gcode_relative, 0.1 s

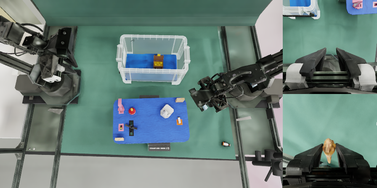R -79 -253 86, -7 9 -99, 89 46 -2, 28. L -34 275 312, 0 -42 -91, -100 -1 1, 21. Camera -302 24 873, 30 2 -95, 2 -100 -1

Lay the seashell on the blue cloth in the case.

T1 G91 G1 X3.3 Y14.3 Z15.4 A0.1 B1.3 C0.6 S21.0
T2 G91 G1 X0.0 Y0.0 Z0.0 A0.0 B0.0 C0.0 S21.4
